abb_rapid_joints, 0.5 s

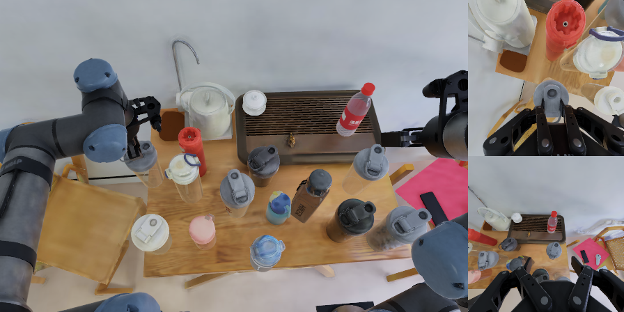R joints -72 -52 -112 -77 80 16, 371 -365 417, 49 -1 -87, 0 -100 1, 88. L joints -80 -91 -106 -73 90 82, 499 248 202, 0 0 -100, -96 -29 0, 34. Camera 63 13 997, 45 -3 -89, -7 -100 0
T_ROB_R: MoveAbsJ [-71.7,-52.4,-112.3,-77.5,80.5,15.5], vmax, fine, tool0;
T_ROB_R: g_MoveTo 87.6;
T_ROB_L: MoveAbsJ [-80.2,-91.4,-106.0,-72.6,90.0,82.4], vmax, fine, tool0;
T_ROB_L: g_MoveTo 34.0;

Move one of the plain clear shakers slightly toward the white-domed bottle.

T_ROB_L: MoveAbsJ [-80.2,-90.9,-104.7,-74.1,90.0,82.4], vmax, fine, tool0;
T_ROB_L: g_MoveTo 0.0;
